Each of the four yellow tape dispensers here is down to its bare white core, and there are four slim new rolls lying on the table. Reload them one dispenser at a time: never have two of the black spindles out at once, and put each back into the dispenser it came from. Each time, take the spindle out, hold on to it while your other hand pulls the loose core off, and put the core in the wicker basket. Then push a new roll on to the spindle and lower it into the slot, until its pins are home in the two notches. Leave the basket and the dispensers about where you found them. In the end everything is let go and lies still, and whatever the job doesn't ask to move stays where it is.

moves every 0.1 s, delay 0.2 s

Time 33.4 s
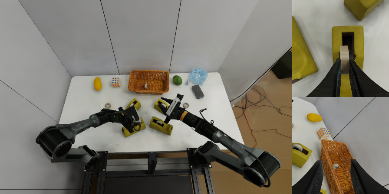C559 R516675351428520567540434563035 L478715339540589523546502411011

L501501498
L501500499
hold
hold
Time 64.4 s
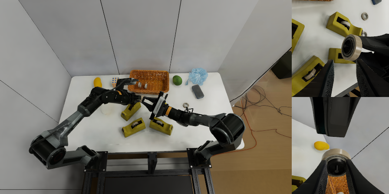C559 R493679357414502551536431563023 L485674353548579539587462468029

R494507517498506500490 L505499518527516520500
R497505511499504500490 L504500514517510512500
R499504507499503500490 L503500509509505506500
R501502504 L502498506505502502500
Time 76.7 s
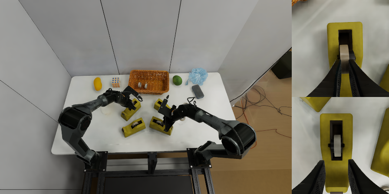C559 R523716340462592513537502593028 L472719371527591530577498436010

L500498501
L501498501
L501498501
hold
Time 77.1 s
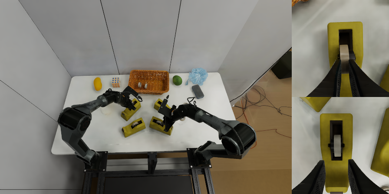C559 R523716340462592513537502593028 L472719371527591531577498436010

hold
hold
L500502500
L500504500499500500491
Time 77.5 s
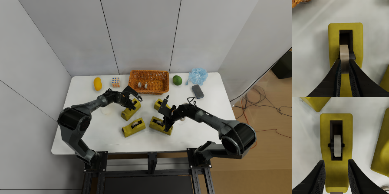C559 R523716340462592513537502593028 L472719372528591531578498437010

L500505500
L501507500
L501508500498500501491
L501509500
L500510500
L501510501497501501491
L501511501497501501491
L501512500497501502491
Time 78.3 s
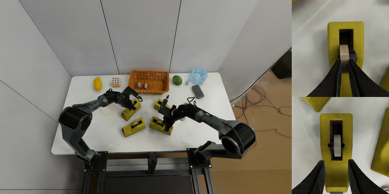C559 R523716340462592513537502593028 L472721371527592530578498437010

L501512500497500501491
L501511501497500501491
L501509502
L501507501
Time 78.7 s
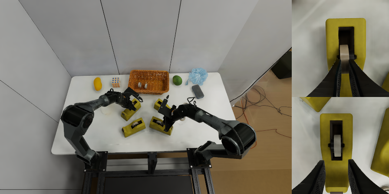C559 R523716340462592513537502593028 L472724371526593528578497437010

L501504501
L501504501
L501504501
L501504501
L500504500
L500500500
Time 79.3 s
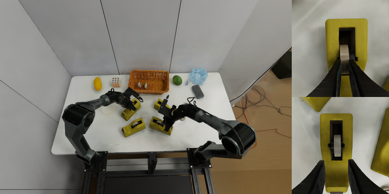C559 R523716340462592513537502593028 L472725372526593527578497437011

hold
hold
hold
hold
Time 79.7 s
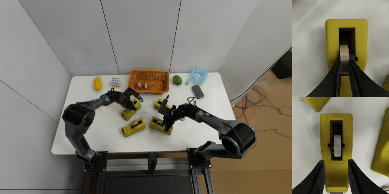C559 R523716340462592513537502593028 L472725372526593527578497437011

L500500500500500500519
L500500500501500500519
L500500500501500500513
hold
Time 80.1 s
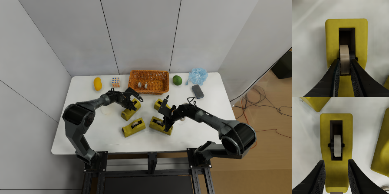C559 R523716340462592513537502593028 L472725372525593526578496437027

L500485499505501499506
L500472498509502497506
L501454494522508498500
L503442490533513499500
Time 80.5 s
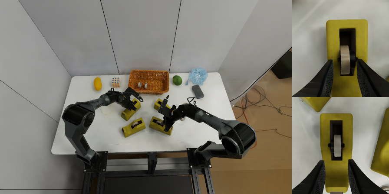C559 R523716340462592513537502593028 L472722372527592530578498437033

L505441483540519500500
L507443478542522499500
L508446473542524496500
L510447469542525494500
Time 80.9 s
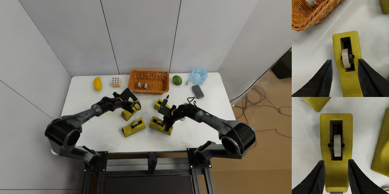C559 R523716340462592513537502593028 L472704367534574557565525429033

L511444465541524491500
L512441461540525490500
L511446464532521490500
L510454468525516491500
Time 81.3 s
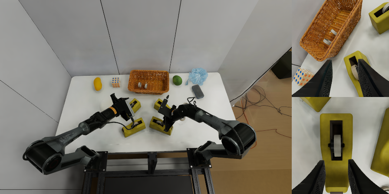C559 R523716340462592513537502593028 L475687358556541572548555432033

L506472479515510494500
L502486489507504496500
L501495495502502498500
L500498497
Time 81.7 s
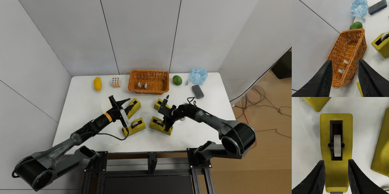C559 R523716340462592513537502593028 L477676351568521570543567439033

L500498497
L500498498
L500498498
hold
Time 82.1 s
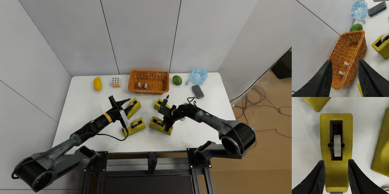C559 R523716340462592513537502593028 L477676350569520570542567439033

hold
hold
hold
R498507501
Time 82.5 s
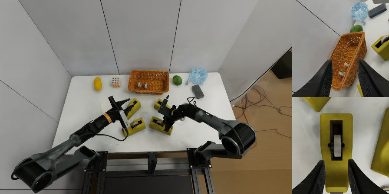C559 R523716340462592513537502593028 L477676350569520570543566439033

R496513503500501500500
R493519505501502500500
R490523505501503501500
R491520503
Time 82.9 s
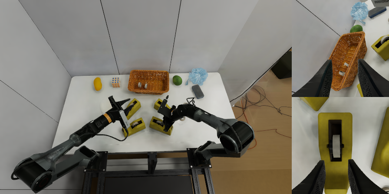C559 R523719341463592513539502592028 L477676350569520570543566439033

R493516502
R495509501
R497505500
R499503499
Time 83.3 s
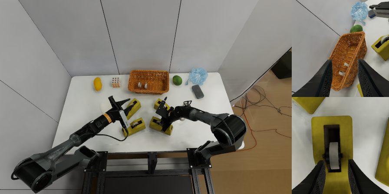C559 R520724342463592514541502591028 L477676350569520570543566439033

R499502499
R500502499
R500502499
hold
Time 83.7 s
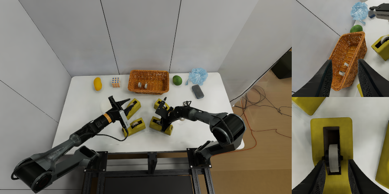C559 R520725342463592514540502591028 L477676350569520570543566439033

hold
hold
hold
R499500499
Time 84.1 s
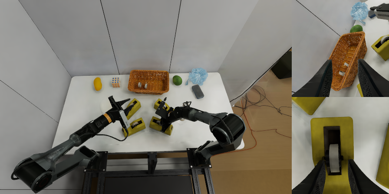C559 R520725342463592515540502591028 L477676350569520570543566439033

R498501498
R499501498
hold
hold
hold
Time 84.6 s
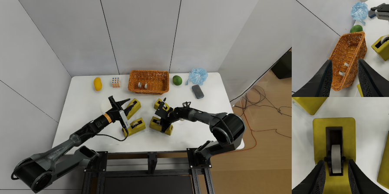C559 R520725341463592515540501592028 L477676350569520570543566439033

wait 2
R500499500500500500472
R500499500500500500472
R500499500500500500487
R500499500501499500491
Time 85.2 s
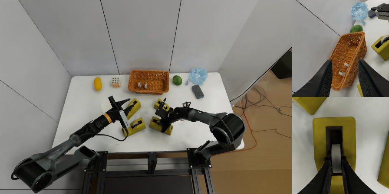C559 R520725341463592515540502592010 L477676350569520570543566439033

R500499500501499500491
R500499500501499500491
R500496500502500501491
R500492500503500502491
R500485500505500503491
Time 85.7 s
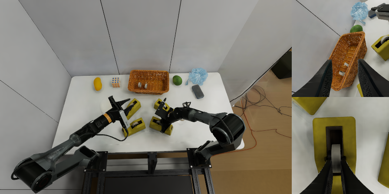C559 R520725341463592515540502591010 L477676350569520570543566439033

R500480501507500504491
R500474501508500506491
R501471500509500507491
R500464502507503506491
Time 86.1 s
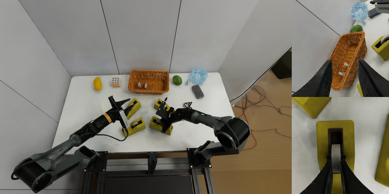C559 R520720341458589520540498591010 L477676350569520570543566439033

R499458504504505504491
R494450516502513505491
R490444528502518507491
R486445542503523509491 L512504505502502498500
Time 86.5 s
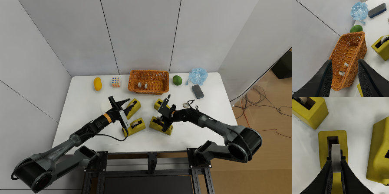C559 R519707343455584529546495589010 L477676350569520570543566439033

R484448550503526510491 L523507510504504496500
R481451545503525509491 L533509514507507493500
R478454538502523508491 L536509516508508491500
R479461520501517505491 L537507516508508490500
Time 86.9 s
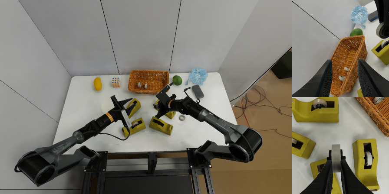C559 R512689358456578544568497573010 L483678353572516567542567439033

R481468506500513503491 L536503516509507491500
R490483500500507501491 L524499511507504493500
R497493500500504500491 L512496506505502496500
R501499502 L505496503502501498500
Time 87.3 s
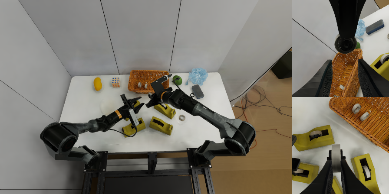C559 R505678361459575552579501561010 L494682357579505561543567439033

R501499502 L503497502
R501499502 L503498502
R501499502 L502499502
R501499502 L502499501
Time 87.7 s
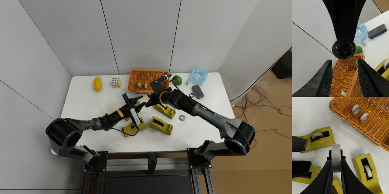C559 R505678361460575552580501560010 L495681358579503561544567440033

hold
hold
hold
hold
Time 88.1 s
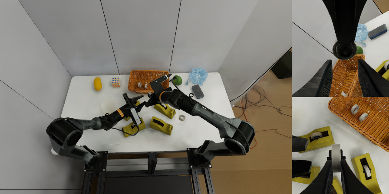C559 R505678362460575553580500560010 L495681358579503561544567440033

L506500502
L512500505
L516500508
L517501511
L513502511
L510503510
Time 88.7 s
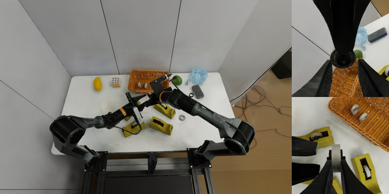C559 R505678362460575553580500560010 L500680360580501560543567440033

L505503507
L501503504
L499503502
L499504502
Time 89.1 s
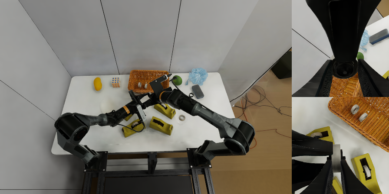C559 R505678362460575553580500560010 L503680362580501560543567440033

L499504502
L499503502
L499503502
L499502501
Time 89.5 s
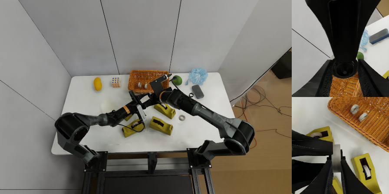C559 R506678362461575553580500560010 L503681362580502560543567440033

hold
hold
hold
L500500500501500500467
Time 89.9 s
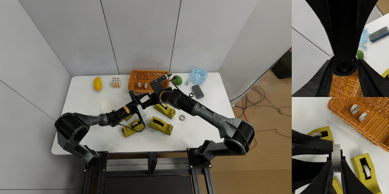C559 R506678362461575553580500560010 L502681363579503561543567440033

L501500500501500500467
L501500500500500500478
L500499499500500500478
L500500500500500500478
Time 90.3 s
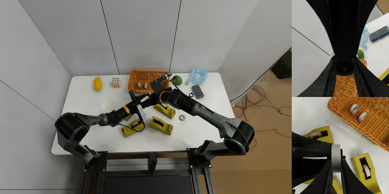C559 R506678362461575553580500560010 L502681363579503561543568441023

L500500500
R507499506
R515499512
R525502526499501500491
R531504537498502500491
R520513553496505499491
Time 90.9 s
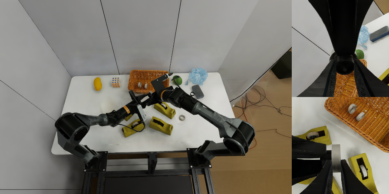C559 R510678365461576552580500560010 L502682363579503561543568440023

R506522564495507498491
R496530571493510497491 L491497495499499501490
R493532573491512496491 L482495491499498502490
R494538568490514496491 L473495487497496503490
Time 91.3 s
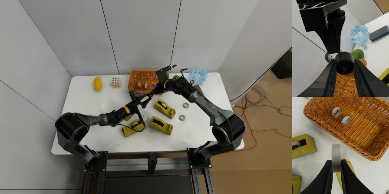C559 R513684386466579551584501554010 L502681363579503561543568440023

R497545563489514495491 L468495485496495504490
R500559550489514494491 L466496486494494505490
R502568539489514494491 L465496486494494506490
R505571524491512495491 L465497486494494506490
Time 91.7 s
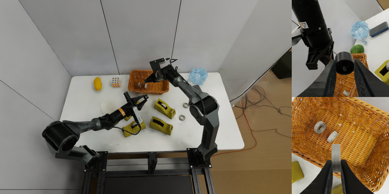C559 R508699409477585547591502541010 L494678357576508565543568441023

R506569515493510496491 L465498485494494507490
R506554510496507497491 L467499486494494506490
R504540510499504499491 L468500487495495505490
R503520507 L478502492496497503490
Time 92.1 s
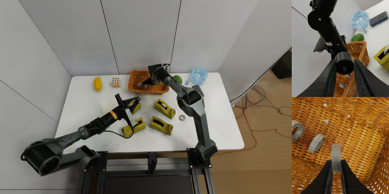C559 R509723414488591539595500530010 L483675352571516569543568440023

R503506505 L488504496497498502490
R503500503501501500519 L495504498
R504500502500501499519 L496503500
R504500501500501499513 L497502500
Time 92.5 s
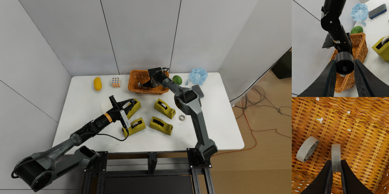C559 R508728416488591540596500529014 L478675350569520570542568439023

R504500501 L497502500
R504501500 L498501500
R503501500
R502501499
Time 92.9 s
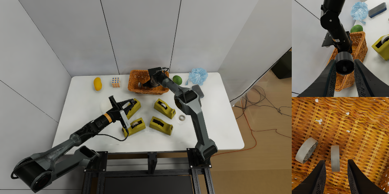C559 R509728416488591541596500529027 L478676350569520570542567439023

hold
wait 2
R500487496
R500472493
R504451484
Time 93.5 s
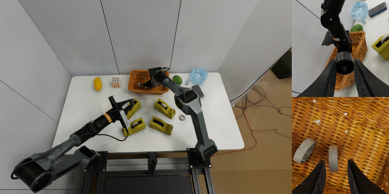C559 R509728416489591540596500528027 L478676350568520570543567439023

R505433478501498500500
R518442463500497501527
R530460449499496501527
R539485439497496501513
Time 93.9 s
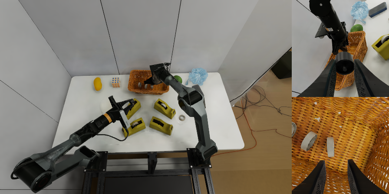C559 R513710411489591541596498528040 L478676350568520570543567439023

R545499439498498501500
R547504442
R546504444501500502500
R545504445501501502500
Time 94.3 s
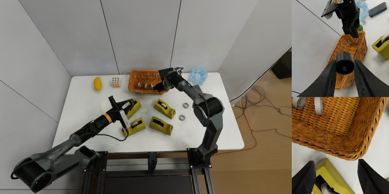C559 R530708389489593536595499530053 L478676350568520570543567439023

R545504445501503502500
R542515447501504502500
R540525449501505502500
R530542460502504501500
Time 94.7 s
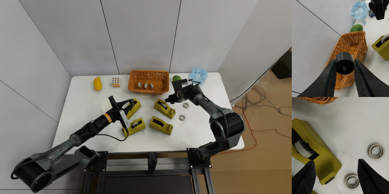C559 R547711369490593535596500527053 L478676350568520570543567439023

R521554470502503501500
R510552485503502501500
R504545496503500501500
R500526502503500501500
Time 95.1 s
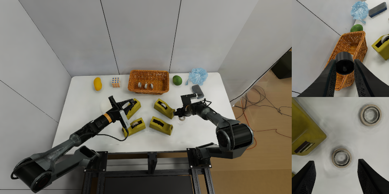C559 R557727356492593535597500523053 L478676350568520570543567439023

R499511504503500501500
R499503503
R500502501
R500502500
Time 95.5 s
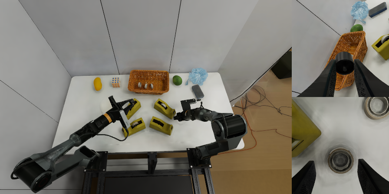C559 R557733357491592537597500523053 L478676350568520570543567439023

R500502500
hold
hold
hold
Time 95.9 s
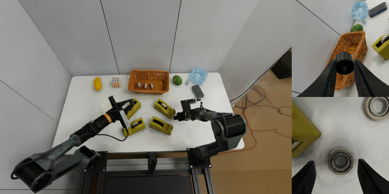C559 R557733357491592537597500523053 L478676350568520570543567439023

hold
hold
R502506502500501500500
R503512504
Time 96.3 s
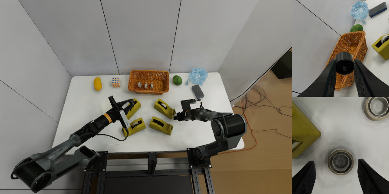C559 R557733357491592537597500523053 L478676350568520570543567439023

R503517504500502500500
R503519504
R502516503
R501513502
